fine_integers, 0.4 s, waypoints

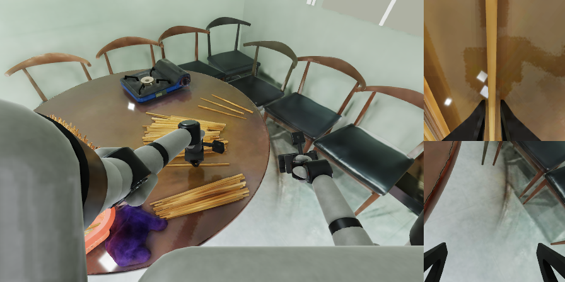R 585 -269 30, 73 -11 -67, 2 -98 18, 89. L 578 112 15, 0 -3 -100, -100 -2 0, 15. Base. Camera 64 61 662, 70 -1 -71, -1 -100 1
58526,-26909,3032,27317,1344,11869,8905,57785,11231,1472,22338,-21805,354,1459,0,0,0

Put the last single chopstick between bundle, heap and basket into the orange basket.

58526,-26909,3031,27315,1343,11872,8905,57710,11024,1656,22271,-21872,428,0,0,0,0
